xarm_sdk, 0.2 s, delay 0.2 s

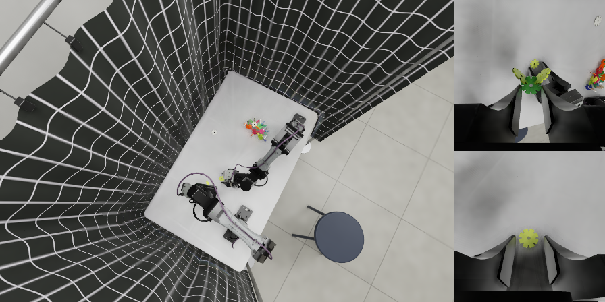R 196 145 20, 83 42 -37, 46 -88 3, 44. L 218 237 176, 44 -24 -86, 21 -91 36, 30. Camera 118 252 1385, 10 -18 -98, -85 -52 1
right.set_servo_cartesian([195.9, 144.5, 20.3, 174.9, -68.2, 32.4])
right.set_gripper_position(429)
left.set_servo_cartesian([217.6, 236.9, 176.3, 157.2, -20.7, 21.6])
left.set_gripper_position(290)

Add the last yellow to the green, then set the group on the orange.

right.set_servo_cartesian([196.9, 144.4, 11.9, 175.4, -68.4, 31.5])
right.set_gripper_position(430)
left.set_servo_cartesian([217.6, 237.0, 176.3, 157.2, -20.7, 21.6])
left.set_gripper_position(0)
